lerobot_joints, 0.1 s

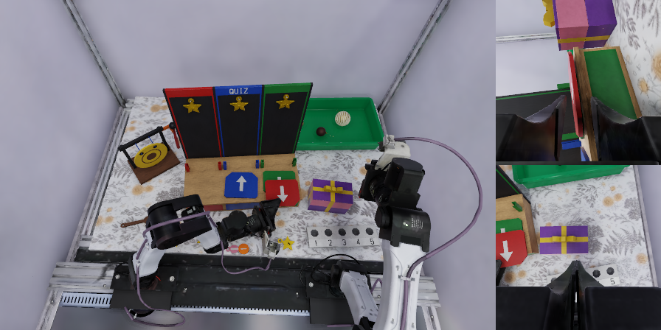R joints -9 49 70 -57 -2 -1, 227 -331 304, 82 -8 -57, -10 -99 0, 0. L joints -64 119 36 75 1 89, 239 -110 82, 42 -90 -15, -7 13 -99, 31. Camera -148 -20 999, 51 1 -86, 4 -100 1
{"right_j1.pos": -8.8, "right_j2.pos": 48.7, "right_j3.pos": 70.3, "right_j4.pos": -57.2, "right_j5.pos": -2.1, "right_j6.pos": -1.2, "right_grip.pos": 0, "left_j1.pos": -64.4, "left_j2.pos": 119.4, "left_j3.pos": 35.5, "left_j4.pos": 74.9, "left_j5.pos": 1.0, "left_j6.pos": 89.4, "left_grip.pos": 37}

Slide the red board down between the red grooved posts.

{"right_j1.pos": -8.8, "right_j2.pos": 48.7, "right_j3.pos": 70.3, "right_j4.pos": -57.3, "right_j5.pos": -2.1, "right_j6.pos": -1.2, "right_grip.pos": 0, "left_j1.pos": -64.5, "left_j2.pos": 115.0, "left_j3.pos": 35.6, "left_j4.pos": 70.6, "left_j5.pos": 0.9, "left_j6.pos": 89.6, "left_grip.pos": 20}
